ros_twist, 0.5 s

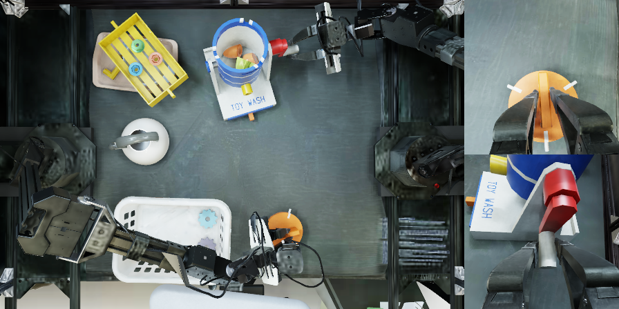R 267 -131 107, -10 86 -50, 95 24 22, 17. L -182 -127 80, 17 -72 -67, -98 -21 -2, 12. Camera 8 16 870, 1 -1 -100, 0 -100 1

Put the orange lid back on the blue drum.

right_twist: {linear: {x: 0.000, y: 0.000, z: 0.000}, angular: {x: 0.00, y: 0.00, z: 0.00}}
right_gripper: {position: 0.000}
left_twist: {linear: {x: 0.147, y: 0.042, z: 0.228}, angular: {x: -0.08, y: 0.04, z: 0.05}}
left_gripper: {position: 0.000}
